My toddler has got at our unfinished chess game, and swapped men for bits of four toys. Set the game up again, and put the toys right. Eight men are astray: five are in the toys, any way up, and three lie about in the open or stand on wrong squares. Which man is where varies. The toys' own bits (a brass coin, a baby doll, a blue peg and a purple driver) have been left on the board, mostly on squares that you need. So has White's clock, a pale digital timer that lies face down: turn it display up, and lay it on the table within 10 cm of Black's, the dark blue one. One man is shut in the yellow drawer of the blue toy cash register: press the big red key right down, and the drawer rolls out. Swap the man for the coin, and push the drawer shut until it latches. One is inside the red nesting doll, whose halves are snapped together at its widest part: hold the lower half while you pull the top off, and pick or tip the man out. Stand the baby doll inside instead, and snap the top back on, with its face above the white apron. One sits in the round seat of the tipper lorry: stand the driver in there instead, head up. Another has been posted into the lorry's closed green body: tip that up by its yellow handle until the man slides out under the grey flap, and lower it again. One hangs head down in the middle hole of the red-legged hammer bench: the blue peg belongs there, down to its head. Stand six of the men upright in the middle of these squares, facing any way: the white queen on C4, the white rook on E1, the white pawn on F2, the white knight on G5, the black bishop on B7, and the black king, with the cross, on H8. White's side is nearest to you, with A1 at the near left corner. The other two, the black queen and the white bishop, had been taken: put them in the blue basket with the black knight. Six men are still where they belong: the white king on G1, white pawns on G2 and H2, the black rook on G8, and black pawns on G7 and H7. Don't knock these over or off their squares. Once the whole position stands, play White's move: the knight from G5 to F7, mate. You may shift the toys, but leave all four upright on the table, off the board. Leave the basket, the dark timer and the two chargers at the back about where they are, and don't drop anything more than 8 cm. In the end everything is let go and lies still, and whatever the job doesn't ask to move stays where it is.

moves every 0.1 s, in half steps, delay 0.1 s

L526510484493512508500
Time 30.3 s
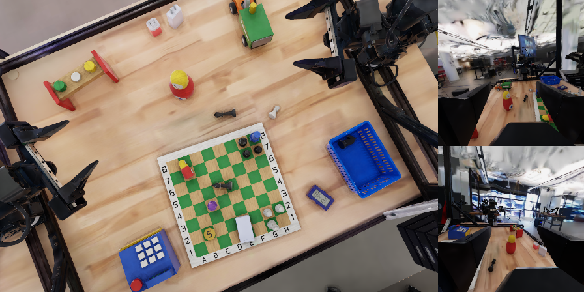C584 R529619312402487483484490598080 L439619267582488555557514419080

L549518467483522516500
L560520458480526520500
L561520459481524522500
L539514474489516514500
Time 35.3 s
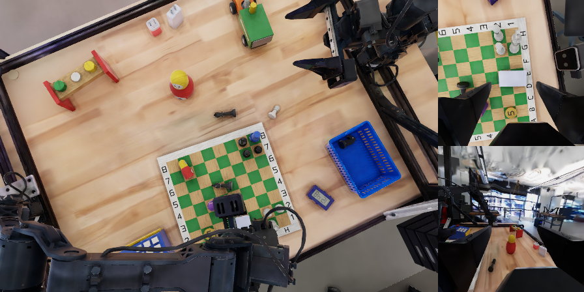C584 R529618312402486483484491598080 L510666220524597505519500402080

L504520500
L504516498
L504516498
L503512503
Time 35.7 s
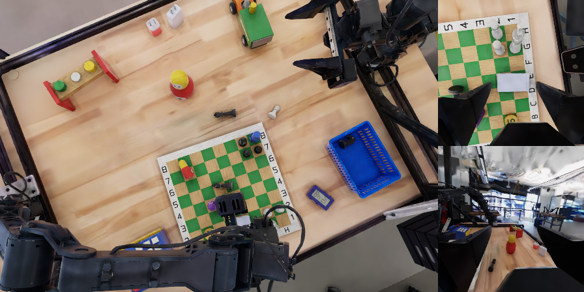C584 R529618312402486483484491598080 L511670220524597505519500402080

L503512501
L503512501
L502512499
L502508499
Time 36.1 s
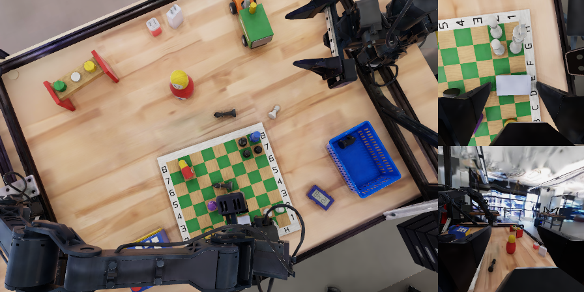C584 R529618312402486483484491598080 L512672220524597505519500402080

L500506500
hold
hold
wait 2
L500500500502498499466
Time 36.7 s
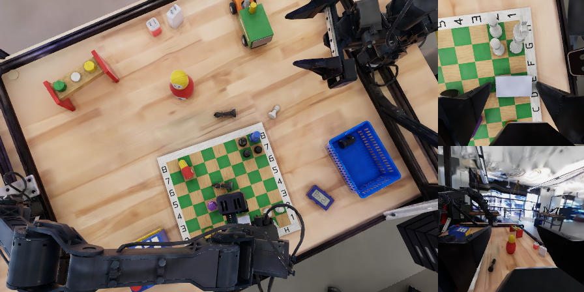C584 R529618312402486483484491598080 L512672220524597505519500402080

L500500500502498499466
L500498500500500500478
L502500499500500500489
L502498499500500500489
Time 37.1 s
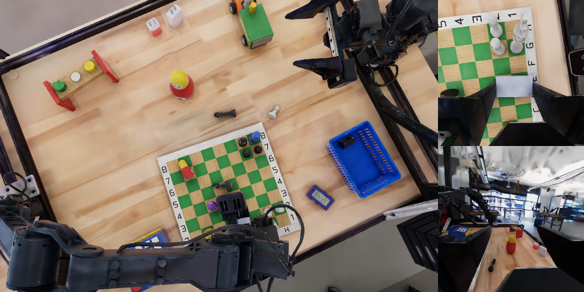C584 R529618312402486483484491598080 L512672220524597505519500402058

L500500500500500500489
L499488498
L497478499
L500460500
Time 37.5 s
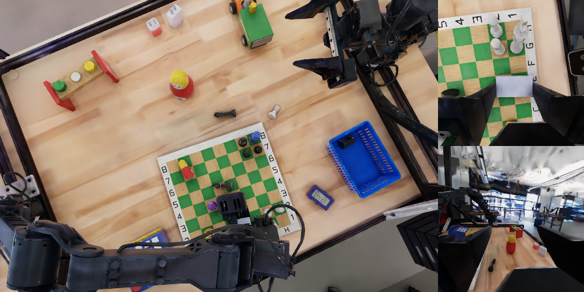C584 R529618312402486483484491598080 L512670220524597505519501402058

L500456500
L500472500
L500490500
hold
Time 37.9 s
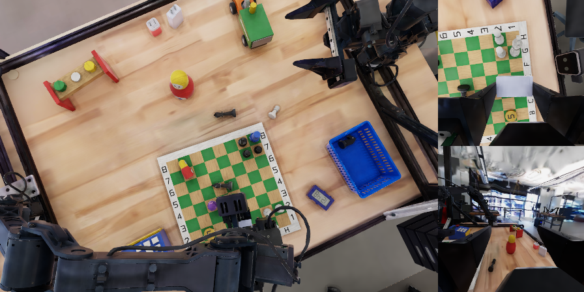C584 R529618312402486483484491598080 L512665220524597505519501402058

hold
R504504470509494500480 L502482504500496491490
R506506440516486502480 L501466508501492482490
R506508436519486503488 L503462507500492480490
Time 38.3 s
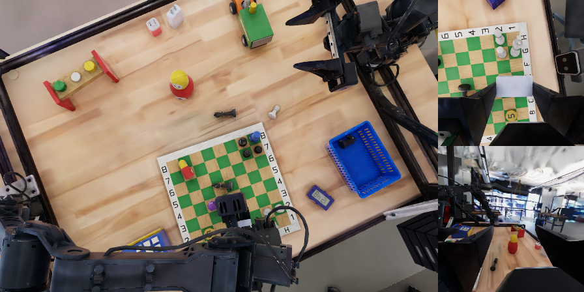C584 R529619306403487477479485597062 L512662221529595506521500402058

R507508438519488503500 L504464514499492478490
R508508430519488503500 L505468520498490477490
R508508430521490504500 L506470524497488475490
R506508431522492505500 L508470523497486475490
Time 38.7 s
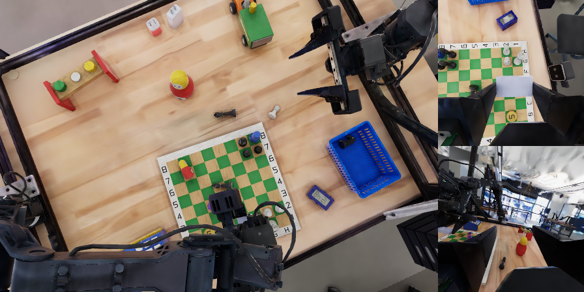C584 R531621293406489467471472591061 L513655224543590508527495404058

R507510429522494505500 L504472524499486474490
R506508427522496505500 L504472524499488474490
R506510427524500504500 L505474526497488475490
R506508427525502506500 L508472527497488475490
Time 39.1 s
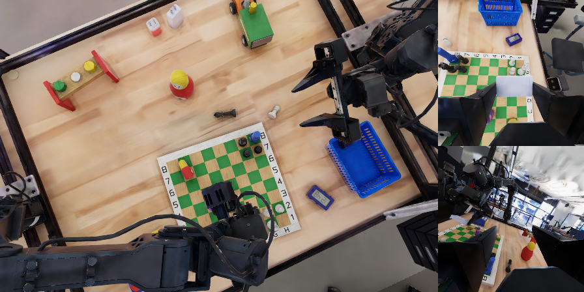C584 R532624278408494462469455584061 L514650229557581511534489407058

R506508431522504505500 L507474525497488475490
R501508434524508504500 L505472526497486473490
R495510432527514505500 L504470529496484471490
R496506447520512506500 L504476524496488477490
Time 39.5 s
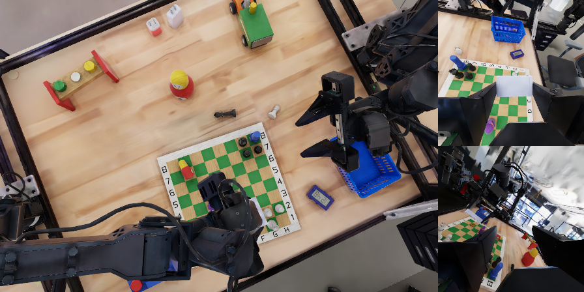C584 R532625264406496466475440576061 L515645234570569516540480411058

R484502459520516504500 L504474524497488473490
R470502463521524504500 L507470530496484467490
R480500476514518502500 L507468534493482461490
R495500494504506500500 L507466534493484461490
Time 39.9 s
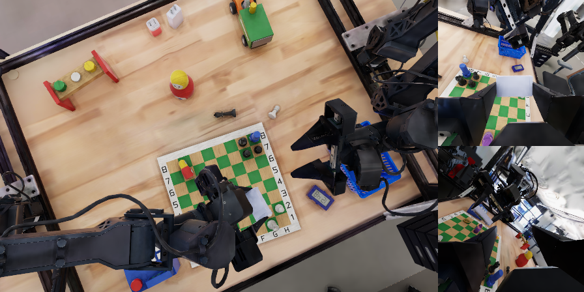C584 R528626258402497478487429569061 L517640240581554522544469416058

L505468531493486461490
L505468531493486461490
L504470529492486462490
L504472529492486462490
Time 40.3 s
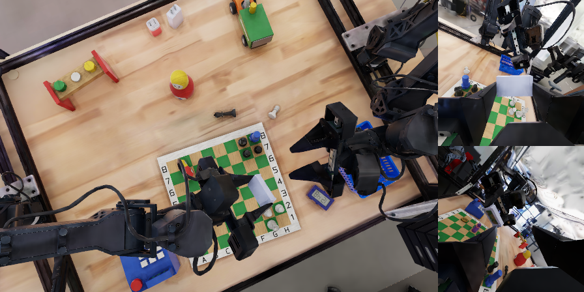C584 R529626257403497478486429569061 L518633246590531529541454422058

L503474527492486462490
L502478523493490466490
L503484516496494476490
L501488513495494478490
